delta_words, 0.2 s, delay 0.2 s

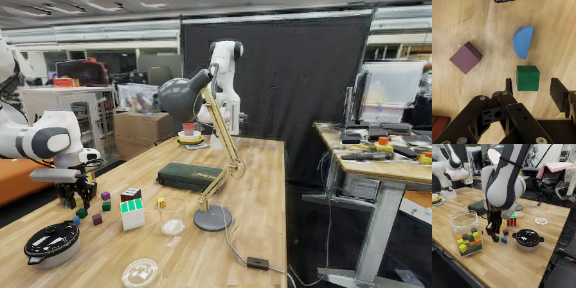R -478 449 655, 0 100 0, -100 0 7, 48. Camera 493, 0 30 95, 100 -2 0

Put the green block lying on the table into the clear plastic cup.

R right 3 up 1 near 2 tipaway 0 close 1
